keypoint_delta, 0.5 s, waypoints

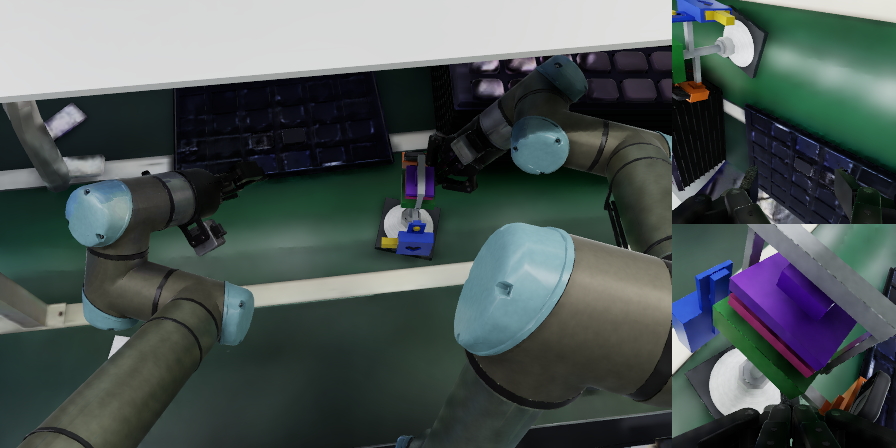R 168 902 519, -56 82 -10, -56 -29 77, 0. L -150 807 463, 44 71 55, -78 61 -16, 65. Camera 1024, 0 90 43, 100 0 0

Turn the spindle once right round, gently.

R493500511509502483499500486 L499501500506496501498500499
